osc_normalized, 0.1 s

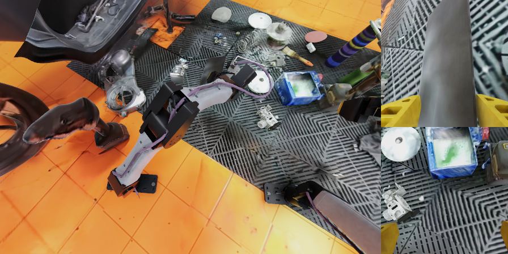R 269 -399 236, 60 3 -80, 3 -100 -1, 93. L 488 -19 51, 78 24 -58, -13 -84 -52, 49. Camera 75 63 574, 30 5 -95, 7 -100 -3

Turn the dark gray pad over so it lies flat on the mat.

[0.000, 0.000, 0.000, 0.000, 0.000, 0.000, -0.99, -0.004, -0.015, -0.004, -0.041, 0.002, 0.000, -0.06]
